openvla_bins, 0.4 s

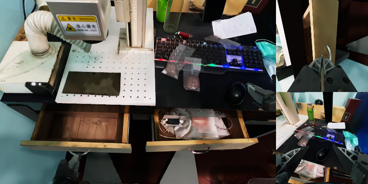R 344 -29 453, -15 -43 89, 97 -22 6, 82. L -211 223 581, 2 -43 90, -2 90 43, 0. Camera 518, 0 -48 -88

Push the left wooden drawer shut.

128 128 128 128 128 128 255 130 76 157 128 128 128 0
